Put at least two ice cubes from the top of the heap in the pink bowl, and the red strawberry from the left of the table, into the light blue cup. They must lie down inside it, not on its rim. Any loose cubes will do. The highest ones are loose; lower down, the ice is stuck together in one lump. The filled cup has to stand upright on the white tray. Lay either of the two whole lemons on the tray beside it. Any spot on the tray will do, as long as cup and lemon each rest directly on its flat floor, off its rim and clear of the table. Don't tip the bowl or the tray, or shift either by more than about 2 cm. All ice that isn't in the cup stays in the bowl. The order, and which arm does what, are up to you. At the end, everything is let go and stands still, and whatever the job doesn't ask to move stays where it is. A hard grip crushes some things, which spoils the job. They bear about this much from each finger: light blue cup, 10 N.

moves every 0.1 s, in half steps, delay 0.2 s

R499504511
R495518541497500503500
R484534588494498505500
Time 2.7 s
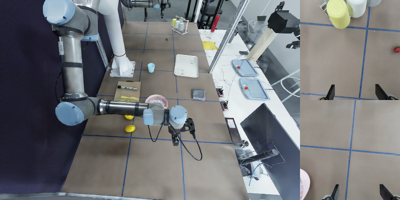C555 R532699325507600505506504400088 L534701750492600502504502400088

R471552641491496508500
R451566693489496509500
R429574735489494509500
R439558693491496508500
R418554712492494506500
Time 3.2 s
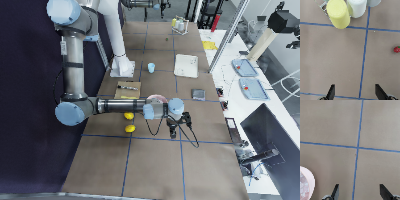C555 R529705340504600501507501400088 L534701750492600502504502400088

R400544728495496504500
R417532682
R398524698
R387514696501496502500
R378506698504496502500
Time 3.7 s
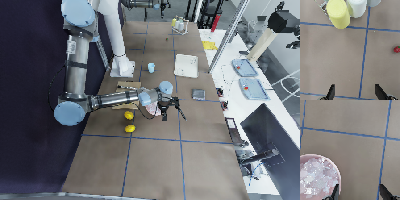C555 R517714372501600497509497400088 L534701750492600502504502400088

R384498681506498501500
R404494641506498501500
R435492595
R460494556
R480496529
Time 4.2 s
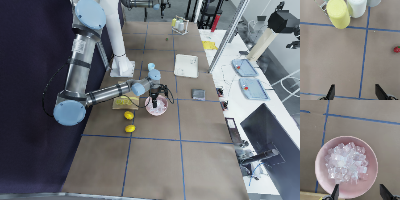C555 R501715398500600499511499401088 L534701750492600502504502400088

R491498515
R495498507
R498498504
hold
hold
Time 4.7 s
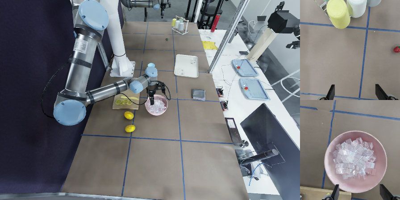C555 R498714403500600500511500401088 L534701750492600502504502400088

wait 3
R503502500500496500500
R514510504500484500500
R526518510500468500500
R540528517500450500500
R550534523500436500500
R557538525500428500500
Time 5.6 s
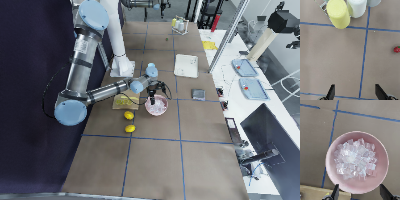C555 R499715404500600500517500401088 L534701750492600502504502400088

R558540530500426500500
R554536528500432500500
R542528523500446500500
R528520516500464500500
R518512509500478500500
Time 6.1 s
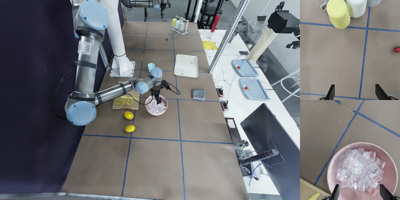C555 R507720408500600500550500413088 L534701750492600502504502400088

R509506505500488500500
R505504503
hold
hold
hold
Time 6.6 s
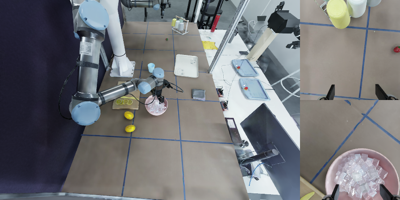C555 R509722409500600500560500420088 L534701750492600502504502400088

hold
hold
R499510498498502501460
R499520498500502500460
R499530498500502500460
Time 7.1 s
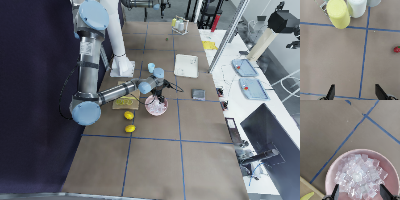C555 R510722410500600500561500421088 L534701750492600502504502400088

R499538498
R500542500500502500460
R500544500500502500469
R500540500500502500484
R500536500500500500485
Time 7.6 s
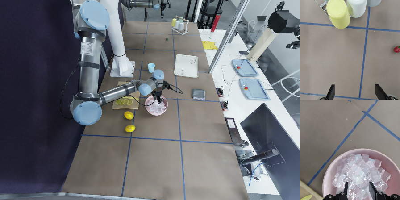C555 R510727410500600500560500420048 L534701750492600502504502400088

R500530500500500500489
R500524500
R500516500
R500512500
R500506500500500500467
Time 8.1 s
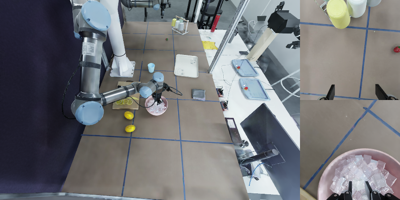C555 R510732410500600500560500420033 L534701750492600502504502400088

R499504498500500500467
R499502498500500500467
hold
R499500498500500500476
R499500498500500500476
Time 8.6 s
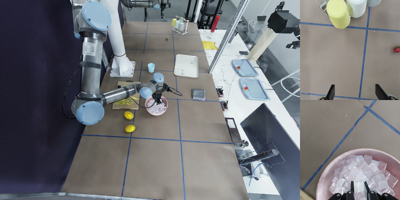C555 R510733410500600500560500420025 L534701750492600502504502400088

R499500498500502500476
hold
hold
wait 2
R500488500
R500476500
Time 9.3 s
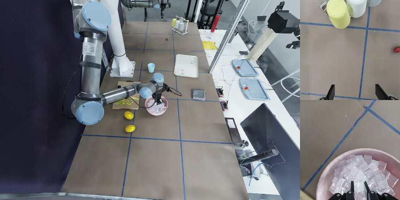C555 R510733410500600500560500420025 L534701750492600502504502400088

R500464500
R501456502
R501452502
R501450502
R501450502
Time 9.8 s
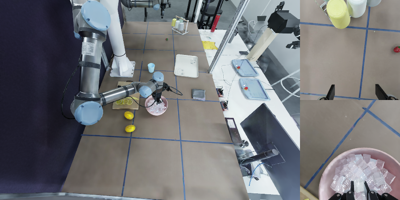C555 R509729409500600500559500420025 L534701750492600502504502400088

R501448502
R503448503
R503448503
R504448502
R503450500
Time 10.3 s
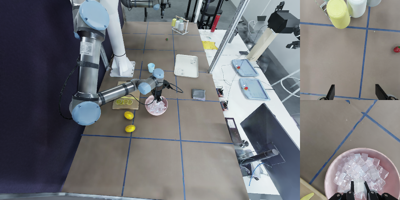C555 R509723409500600500559500420024 L534701750492600502504502400088

R503450500
R501448502
R501460502
R503472503
R503482503
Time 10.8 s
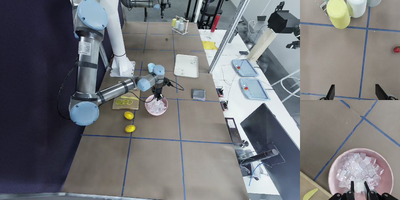C555 R509715409500600500559500420024 L534701750492600502504502400088

R503490503
R503494503
R503496503
R503496503
hold
